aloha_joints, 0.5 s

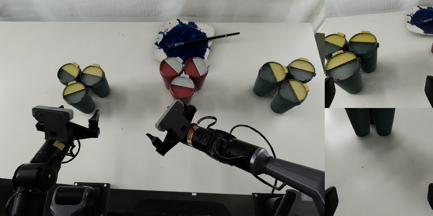R joints 51 85 -48 -11 2 13, 222 58 186, 44 70 -56, 84 -55 -2, 99. L joints 2 34 -28 -10 32 11, 225 287 252, 86 -4 -51, -8 -99 -6, 98. Camera -2 -13 843, 38 10 -92, 6 -99 -8
[0.027, 0.594, -0.495, -0.182, 0.554, 0.192, 0.98, 0.892, 1.479, -0.839, -0.188, 0.041, 0.223, 0.99]

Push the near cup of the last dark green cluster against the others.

[-0.046, 0.526, -0.488, -0.088, 0.494, 0.090, 1.00, 0.794, 0.817, -0.539, -0.079, 0.322, 0.103, 1.00]
